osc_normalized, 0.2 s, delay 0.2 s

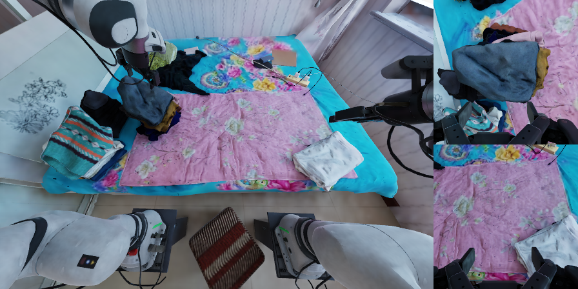R 350 -403 395, 49 3 -87, 1 -100 -3, 89. L 562 353 384, 19 42 -89, -27 -85 -46, 89. Camera 75 5 715, 48 3 -88, 3 -100 -2

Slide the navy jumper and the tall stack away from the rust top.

[0.000, 0.000, 0.000, 0.000, 0.000, 0.000, -0.99, 0.252, -0.238, -0.220, 0.180, 0.007, -0.071, -1.00]
